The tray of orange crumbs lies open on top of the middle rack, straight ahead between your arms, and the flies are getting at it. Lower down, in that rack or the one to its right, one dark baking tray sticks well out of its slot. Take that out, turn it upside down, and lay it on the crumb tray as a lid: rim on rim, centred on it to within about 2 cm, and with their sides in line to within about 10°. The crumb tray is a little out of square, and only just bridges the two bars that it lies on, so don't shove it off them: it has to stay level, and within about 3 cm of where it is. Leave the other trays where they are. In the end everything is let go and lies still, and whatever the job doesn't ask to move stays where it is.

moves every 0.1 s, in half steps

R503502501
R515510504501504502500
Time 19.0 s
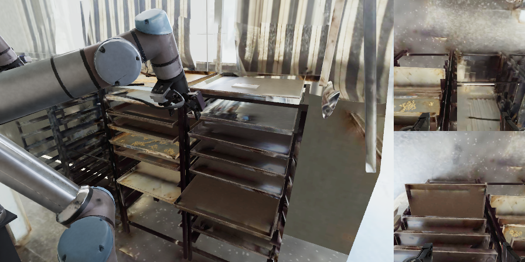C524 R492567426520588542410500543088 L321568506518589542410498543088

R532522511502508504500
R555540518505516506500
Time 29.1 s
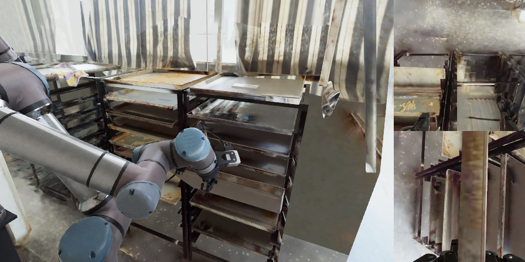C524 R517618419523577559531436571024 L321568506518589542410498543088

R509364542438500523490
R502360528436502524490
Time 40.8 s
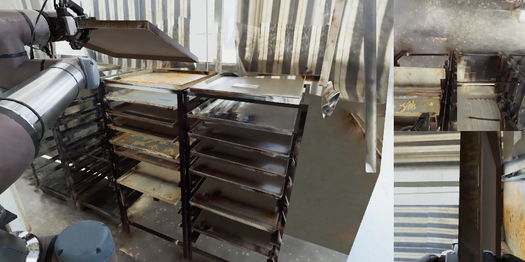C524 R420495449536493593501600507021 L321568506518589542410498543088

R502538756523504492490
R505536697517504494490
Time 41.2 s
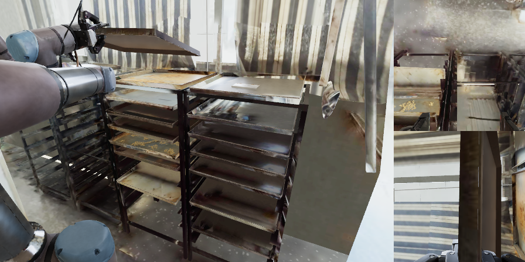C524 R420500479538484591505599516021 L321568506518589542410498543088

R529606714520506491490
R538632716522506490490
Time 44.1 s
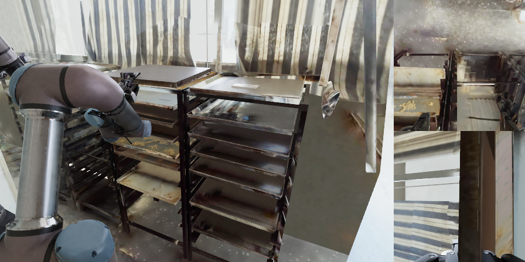C524 R432549526540463584516593534021 L321568506518589542410498543088

R497508499500498500521
R498508501500500500515
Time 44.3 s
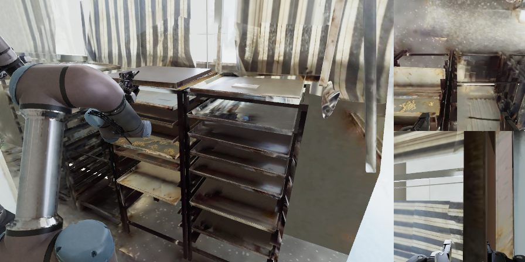C524 R431549526539462584515592535042 L321568506518589542410498543088

R498508501
R501506502
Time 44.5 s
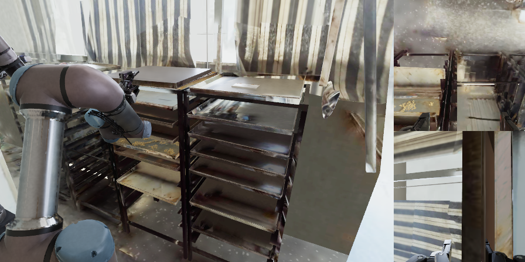C524 R431549526539462584515592535042 L321568506518589542410498543088

R500504500
hold
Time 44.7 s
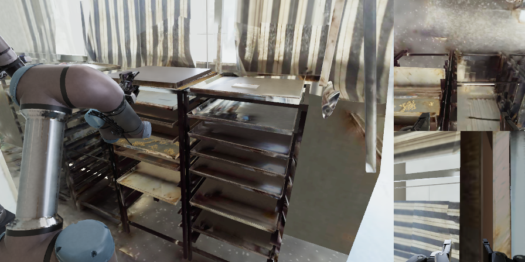C524 R431550526540462584515593535042 L321568506518589542410498543088

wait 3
R496504491
R491508480
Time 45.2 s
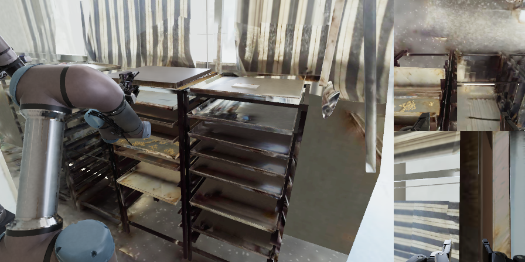C524 R431550526540462584515593534042 L321568506518589542410498543088

R486512471
R483514464
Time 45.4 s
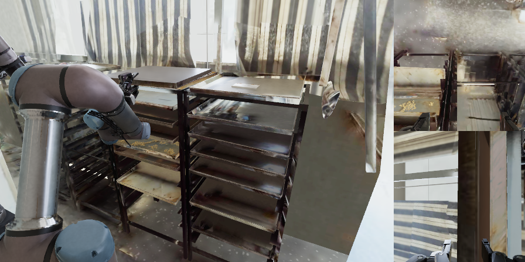C524 R431551525540463584515593534042 L321568506518589542410498543088

R483514459
R482514458
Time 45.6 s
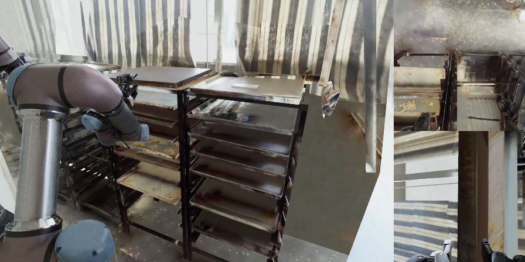C524 R430552522540462584515593534042 L321568506518589542410498543088

R481514456
R485510463
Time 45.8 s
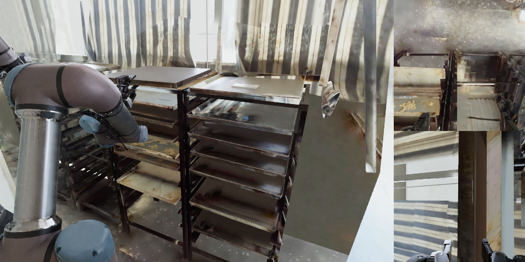C524 R428553519540462584515593534042 L321568506518589542410498543088

R485512463
R485512463
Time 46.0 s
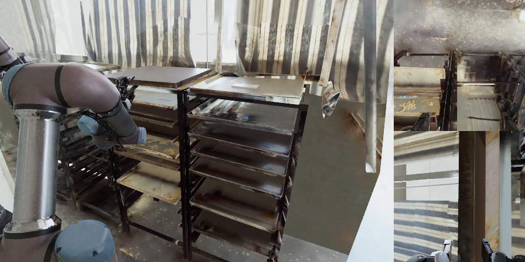C524 R427554517540462584515593534042 L321568506518589542410498543088

R482514462
R481514460
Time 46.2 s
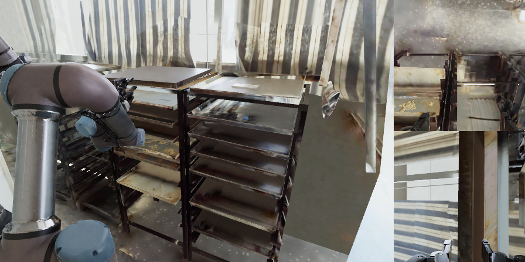C524 R426555515540462584515593534042 L321568506518589542410498543088

R481514460
R488480466
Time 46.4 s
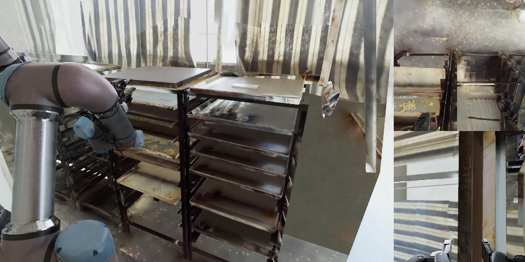C524 R425556513540462584515593534042 L321568506518589542410498543088

R493448472
R501438488
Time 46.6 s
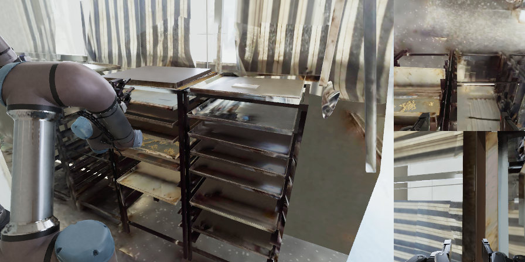C524 R425554511540462584515593534042 L321568506518589542410498543088

R506440504
R511456519
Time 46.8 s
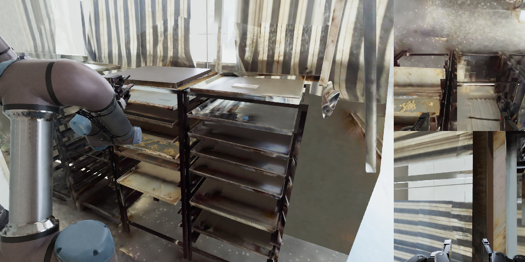C524 R425551511540462584515593534042 L321568506518589542410498543088

R515470531
R518482538
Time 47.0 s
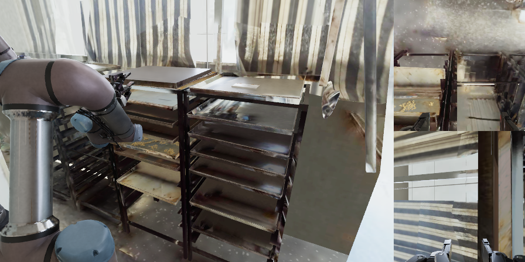C524 R425548513540462584516593534042 L321568506518589542410498543088

R518490542
R520498546
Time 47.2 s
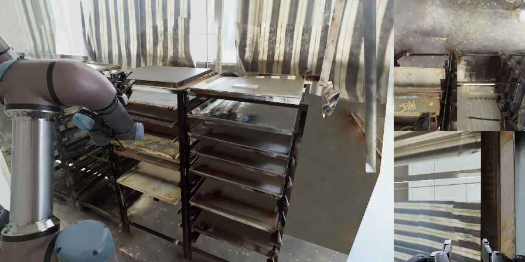C524 R426548515540462584515593535042 L321568506518589542410498543088

R520498546
R520500546
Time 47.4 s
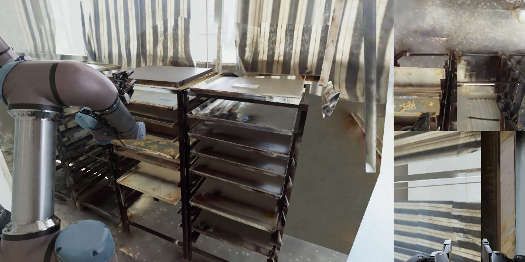C524 R427548517540462584515593535042 L321568506518589542410498543088

R520500546
R519500544
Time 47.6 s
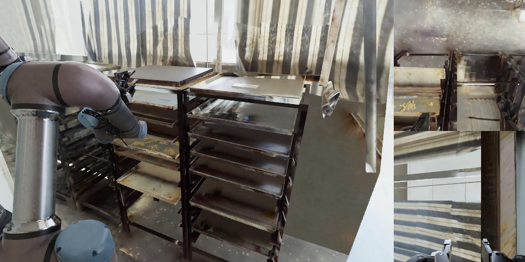C524 R428548520540462584515593535042 L321568506518589542410498543088

R517500541
R505486511
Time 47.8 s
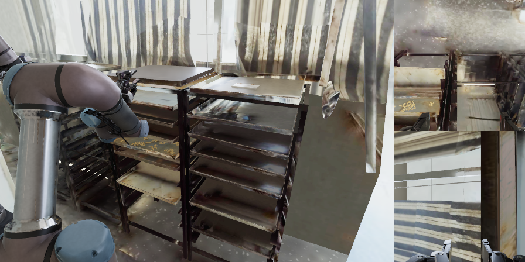C524 R430548523540462584515593535042 L321568506518589542410498543088

R494474483
R478448440500500500523
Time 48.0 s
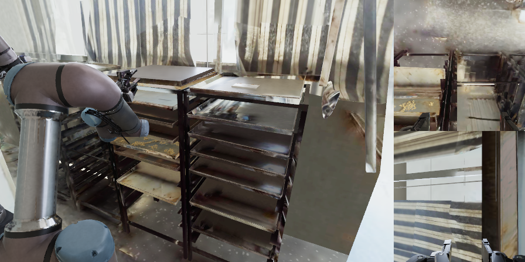C524 R430547523540462584515593534042 L321568506518589542410498543088

R464424404500500500523
R454408380500500500540
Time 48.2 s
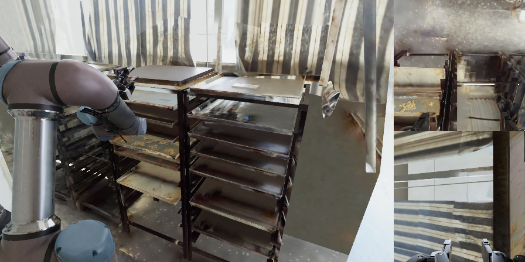C524 R428543518540462584515593534049 L321568506518589542410498543088

R447398366500500500540
R458420394500500500531
